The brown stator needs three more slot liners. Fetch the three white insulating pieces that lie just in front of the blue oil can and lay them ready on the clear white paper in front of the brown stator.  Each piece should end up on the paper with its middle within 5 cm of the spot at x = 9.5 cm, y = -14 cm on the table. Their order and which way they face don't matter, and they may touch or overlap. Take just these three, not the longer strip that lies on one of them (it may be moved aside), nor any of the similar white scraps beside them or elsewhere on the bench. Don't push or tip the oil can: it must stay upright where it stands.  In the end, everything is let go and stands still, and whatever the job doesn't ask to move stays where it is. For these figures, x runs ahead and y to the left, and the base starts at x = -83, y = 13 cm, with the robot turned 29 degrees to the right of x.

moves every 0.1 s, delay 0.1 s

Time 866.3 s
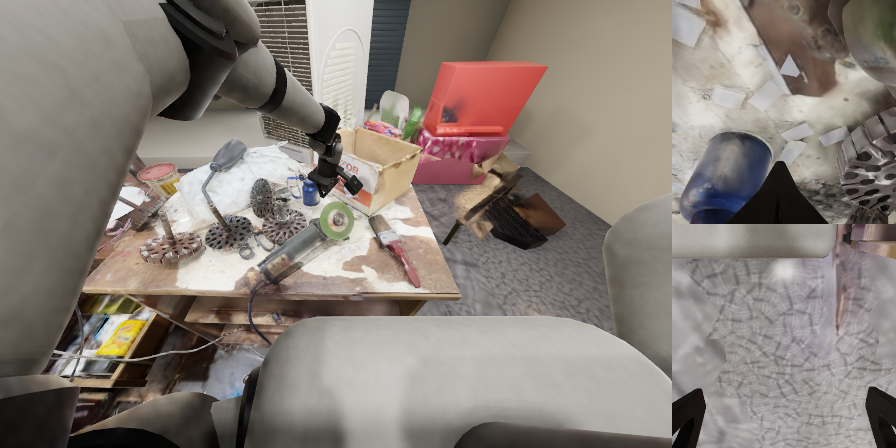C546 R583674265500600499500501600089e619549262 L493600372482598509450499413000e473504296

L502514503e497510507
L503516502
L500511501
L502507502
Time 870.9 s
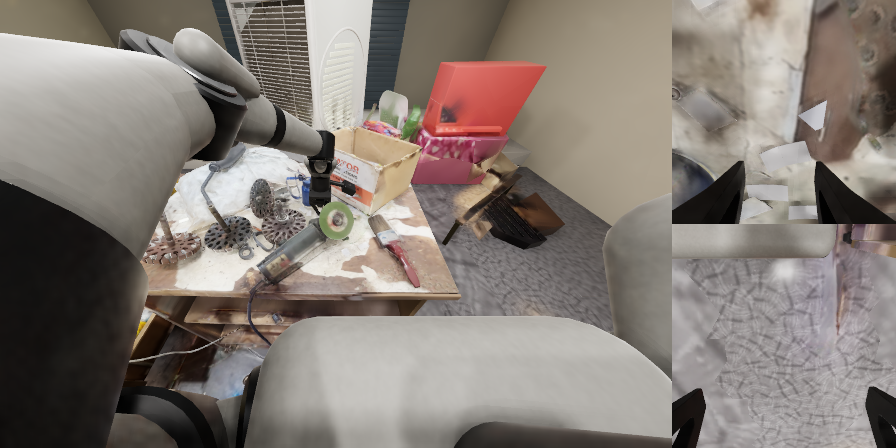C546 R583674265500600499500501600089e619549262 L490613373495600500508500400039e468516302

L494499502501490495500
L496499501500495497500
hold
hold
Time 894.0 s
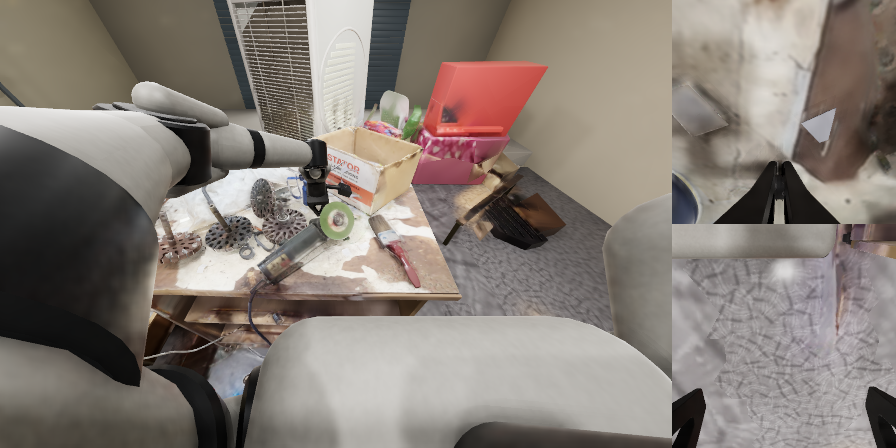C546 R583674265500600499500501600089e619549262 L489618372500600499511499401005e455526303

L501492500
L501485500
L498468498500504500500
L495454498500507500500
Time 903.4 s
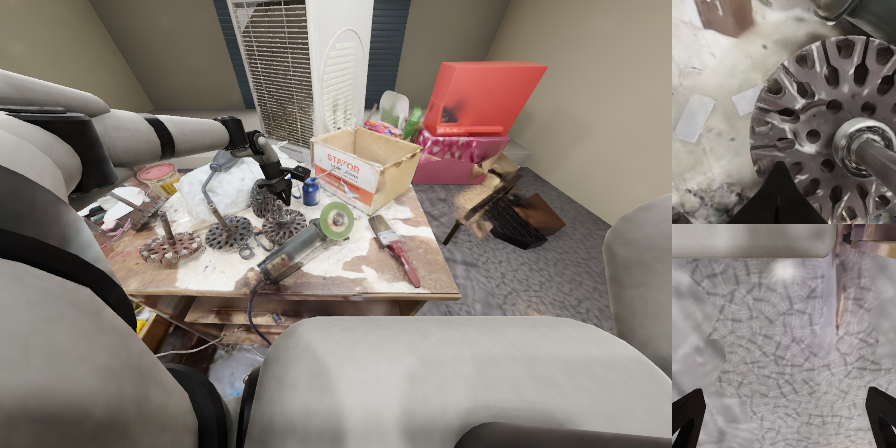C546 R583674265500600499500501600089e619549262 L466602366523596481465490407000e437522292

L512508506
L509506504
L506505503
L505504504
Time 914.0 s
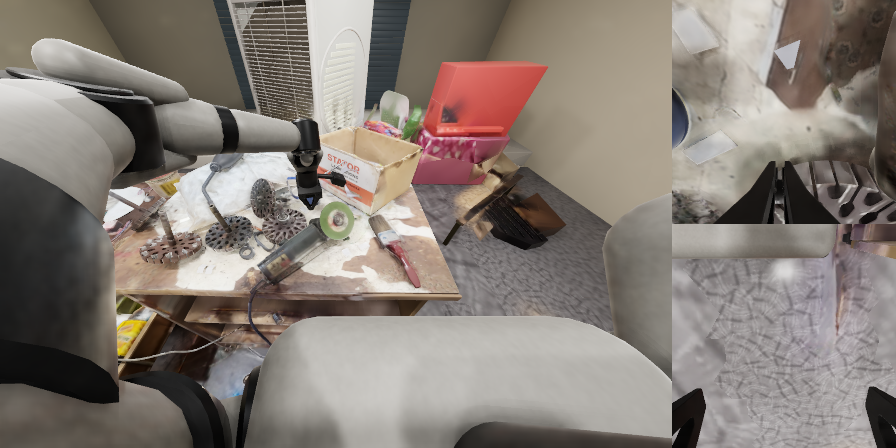C546 R583674265500600499500501600089e619549262 L484606366500600499520499402005e447518296

L494489482
L490483481
L486482476502500501500
L484483474
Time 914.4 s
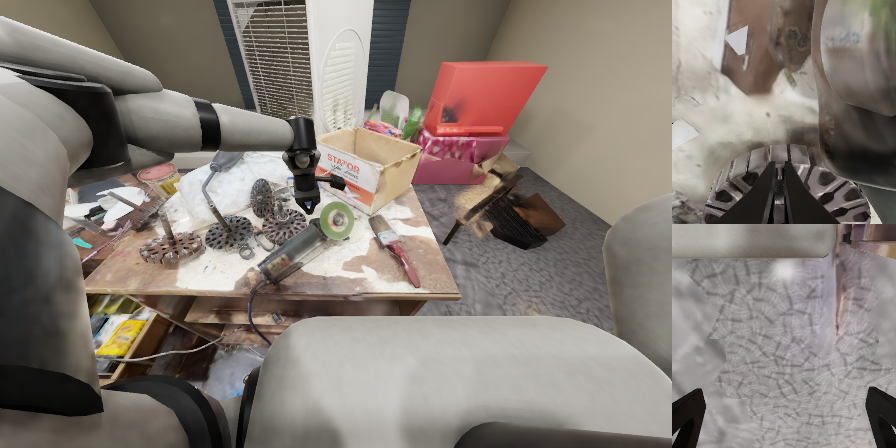C546 R583674265500600499500501600089e619549262 L482602356501600498518498402005e442514290

L480484474502501501500
L477485475502501501500
L473488477502502500500
L473490479502503500500
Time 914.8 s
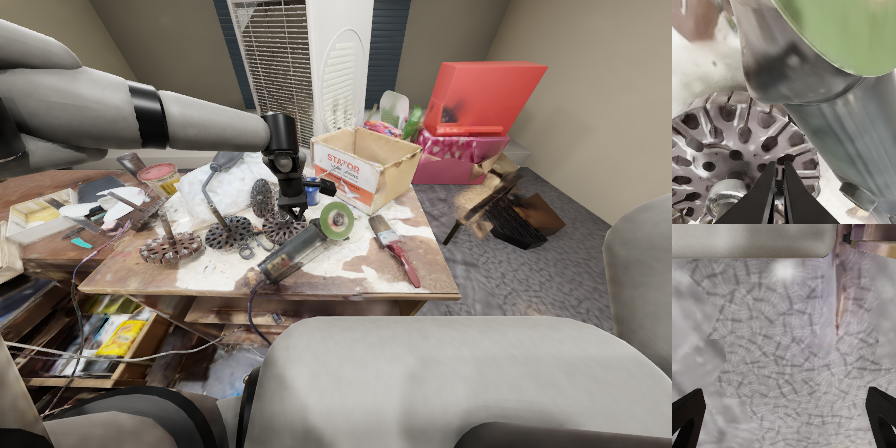C546 R583674265500600499500501600089e619549262 L474598344501600498515498401005e436508279

L469492482501503501500
L469493483501503500500
L467496484501503500500
L466498484501503500500
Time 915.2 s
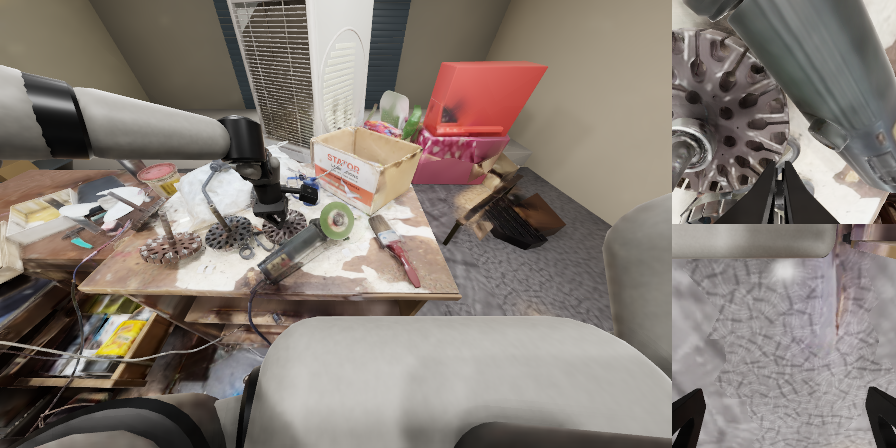C546 R583674265500600499500501600089e619549262 L462597336500600498510498400005e430505267

L466500486501503500500
L467500487502503500500
L466502488501503501500
L466504488501503501500
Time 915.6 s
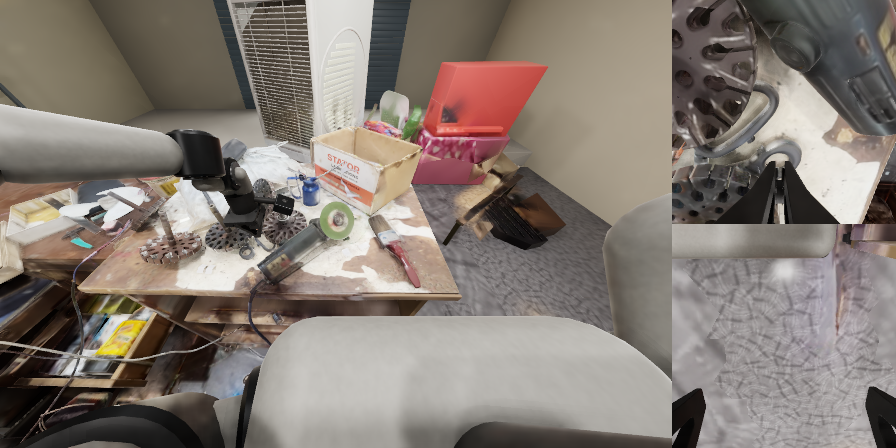C546 R583674265500600499500501600089e619549262 L450599330500600499504499400005e426505256

L467506489
L464508489501501500500
L466511489
L467514489501501501500
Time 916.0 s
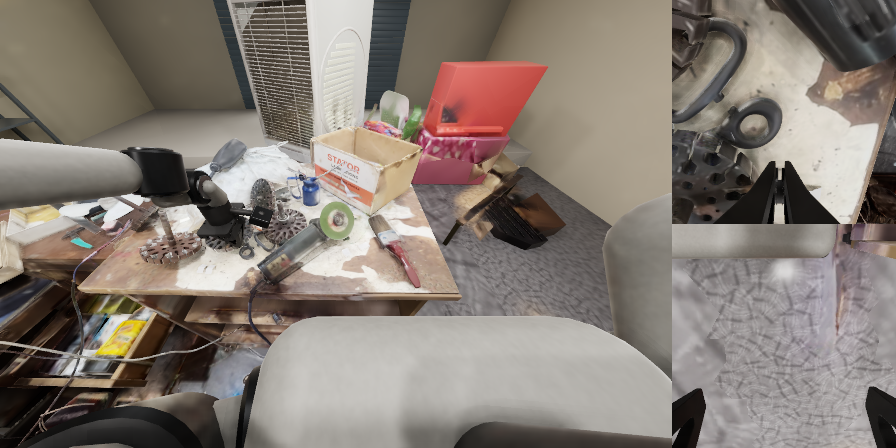C546 R583674265500600499500501600089e619549262 L437602325501600499500499400005e424506249

L471519488
L476518491
L484513495
L488512497
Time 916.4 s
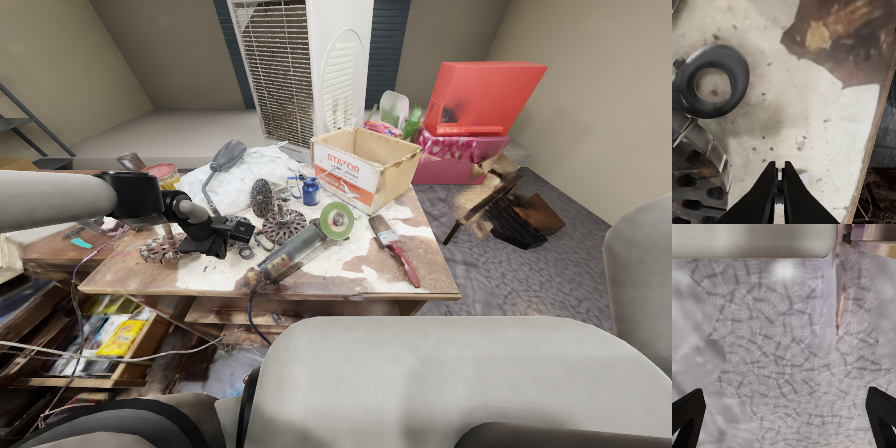C546 R583674265500600499500501600089e619549262 L428609320500600499499499400005e423508247

L490512498
L490512497
L493508498
L494506500
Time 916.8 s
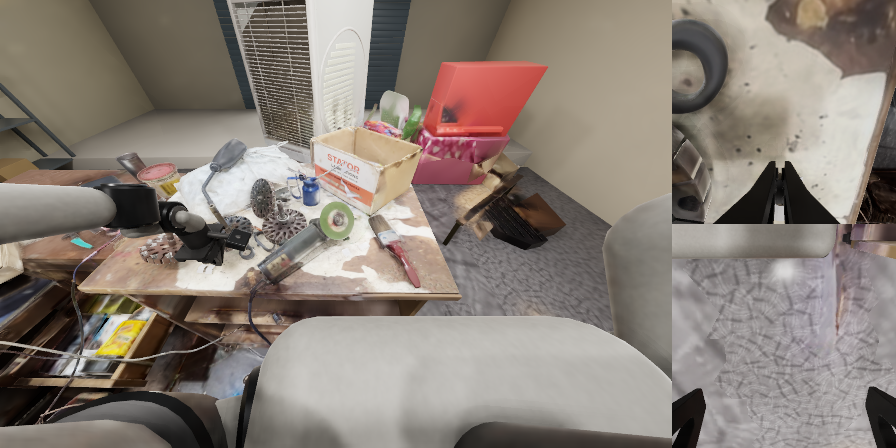C546 R583674265500600499500501600089e619549262 L426613319500600499499499400005e422509247

L495506500
L494506500
L495505501
L496505501
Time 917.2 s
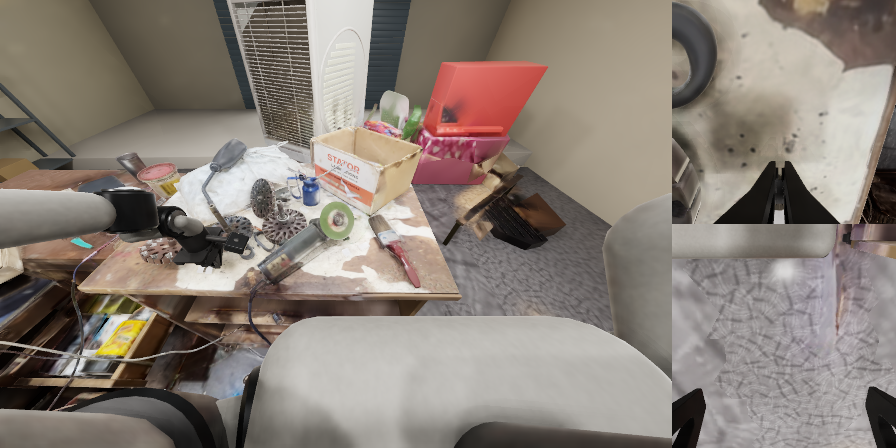C546 R583674265500600499500501600089e619549262 L424615319500600499500499400005e422509248

L497505501e497504500
L497505500e496504500
L497505498
L497504498500499500534
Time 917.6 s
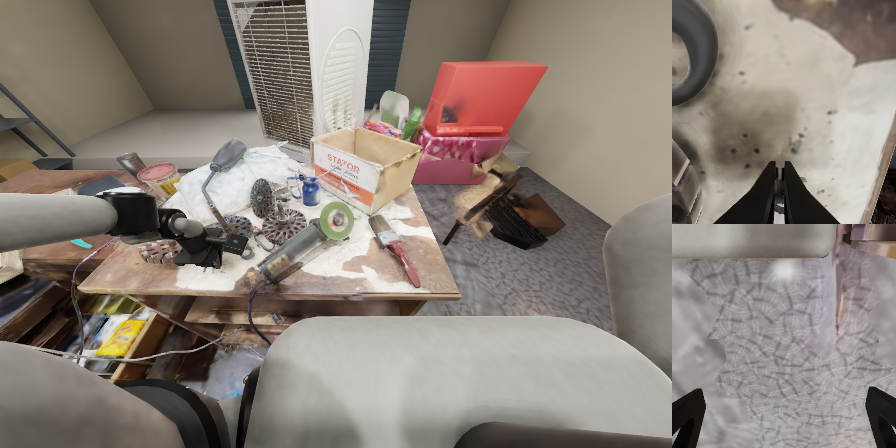C546 R583674265500600499500501600089e619549262 L423617319500600499499499400005e421510248

L497500501500500500534
L498499502501500500522
L498500501
L498500501
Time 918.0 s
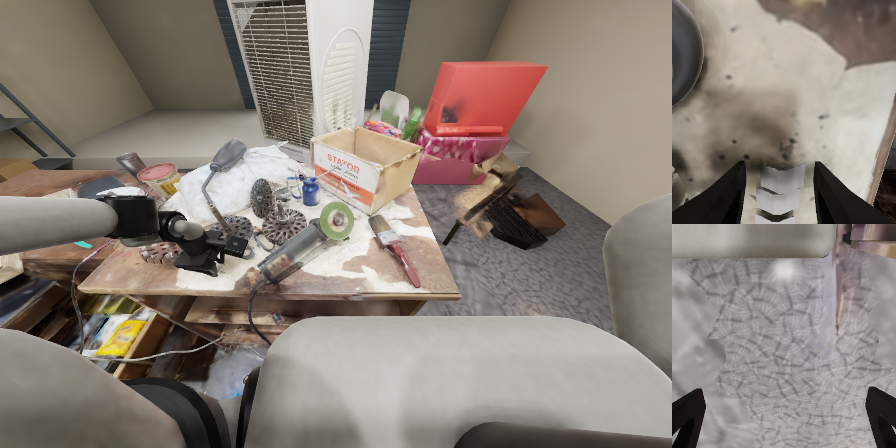C546 R583674265500600499500501600089e619549262 L423617318501600499499499400037e421511248

L498499502
L499499502
L499499501
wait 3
L499493501
L500487500
L500478499
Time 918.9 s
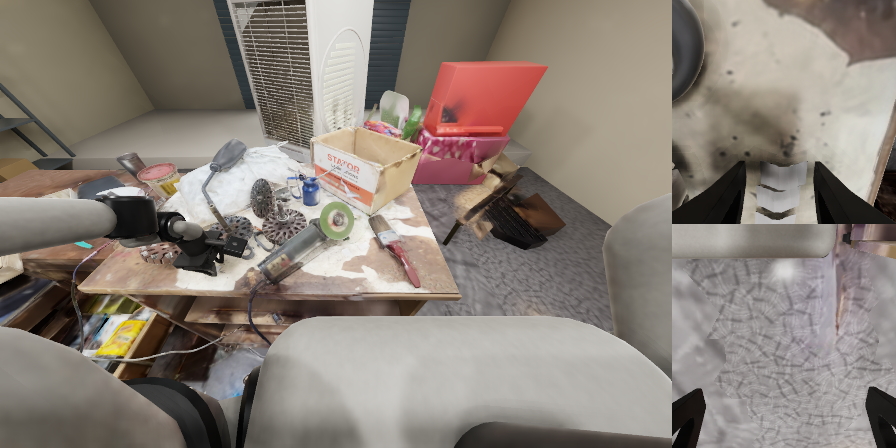C546 R583674265500600499500501600089e619549262 L422616318500600499500499400037e421510247

L501471499
L502468498
L501467496
L501470495
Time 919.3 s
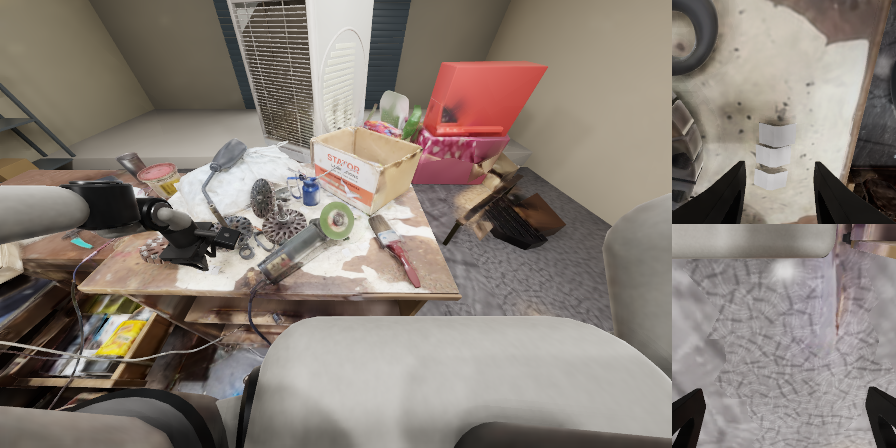C546 R583674265500600499500501600089e619549262 L422606317500600499500499400037e422508240

L501473496
L502479496
L502482498
L502489499
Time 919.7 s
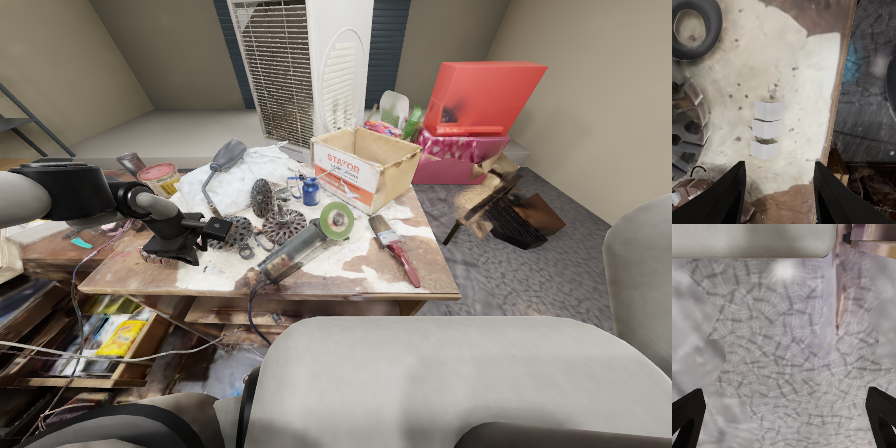C546 R583674265500600499500501600089e619549262 L422598315500600500500500400037e423507234

L502494500
L503497499
L503498499
L502498499
L502498500
L501498500
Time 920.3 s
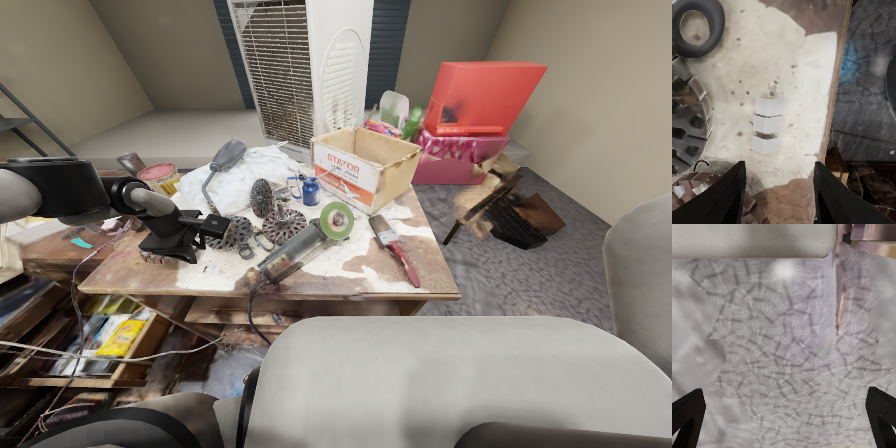C546 R583674265500600499500501600089e619549262 L422597315500600500500500400037e423507233

hold
hold
hold
hold
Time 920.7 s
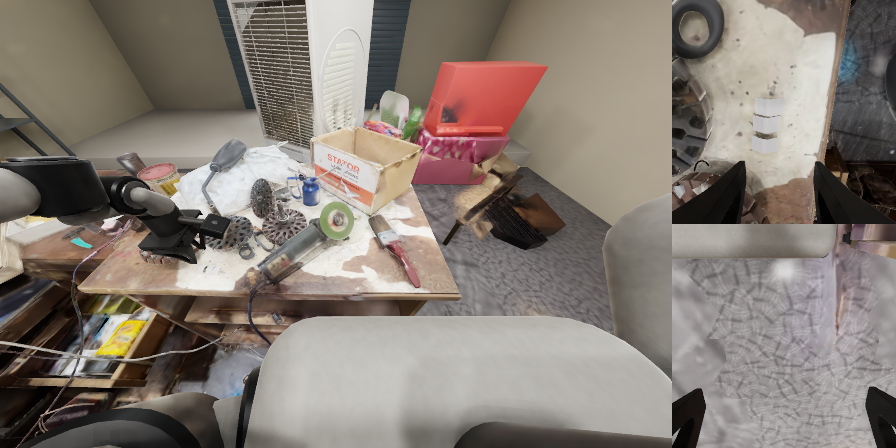C546 R583674265500600499500501600089e619549262 L422596315500600500500500400037e423507233

hold
hold
hold
hold
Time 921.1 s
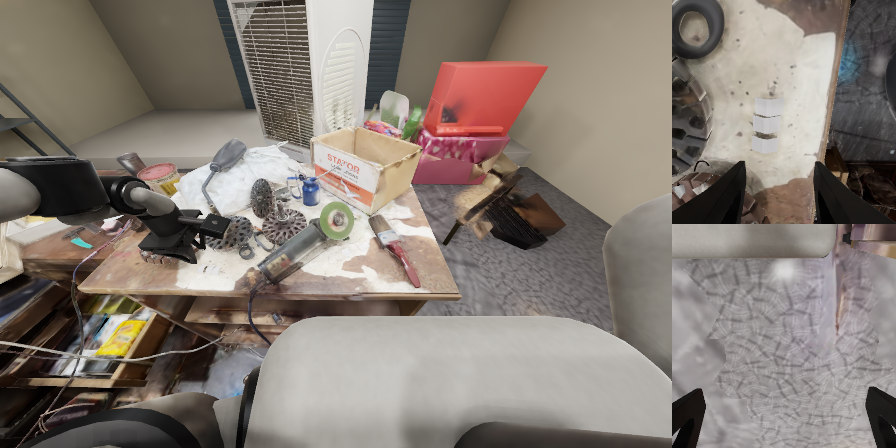C546 R583674265500600499500501600089e619549262 L422596315500600500500500400037e423507233

hold
hold
hold
hold
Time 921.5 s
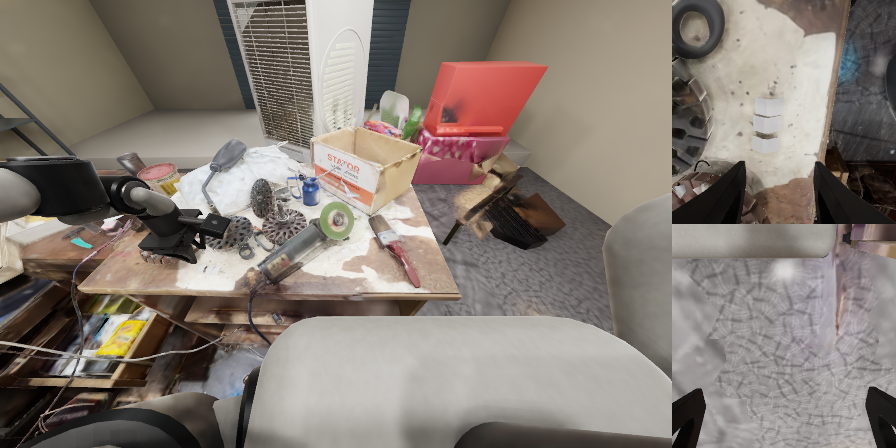C546 R583674265500600499500501600089e619549262 L422596315500600500500500400037e423507233

done
